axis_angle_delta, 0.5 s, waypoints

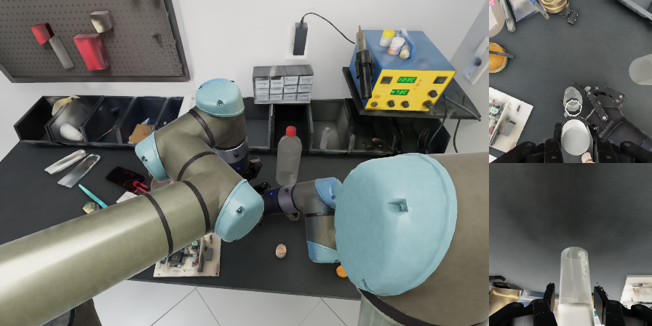R 470 82 55, 18 77 -61, -98 17 -7, 46. L 438 77 210, 9 -3 -100, 49 -87 8, 31. Camera 77 -3 761, 63 10 -77, 9 -99 -6

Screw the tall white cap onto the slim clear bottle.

right position: 0.0 0.0 0.0; rotation: 0.05 -0.99 0.10 0.1; gripper: 0.0
left rotation: 0.82 -0.47 0.32 0.1; gripper: 0.0
